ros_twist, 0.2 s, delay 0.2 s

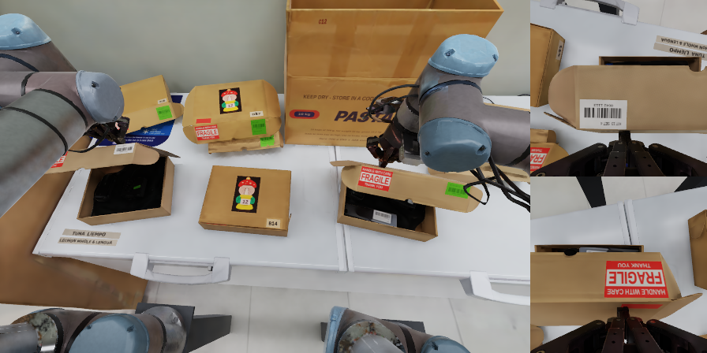R 434 -268 222, 6 -1 -100, 19 98 0, 0. L 467 444 241, 6 2 -100, -18 98 0, 0. Camera 79 -4 750, 49 6 -87, 6 -100 -4

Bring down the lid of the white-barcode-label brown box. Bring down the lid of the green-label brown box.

right_twist: {linear: {x: -0.025, y: 0.005, z: -0.022}, angular: {x: 0.00, y: 0.00, z: 0.00}}
right_gripper: {position: 0.000}
left_twist: {linear: {x: -0.034, y: -0.007, z: -0.020}, angular: {x: 0.00, y: 0.00, z: 0.00}}
left_gripper: {position: 0.000}
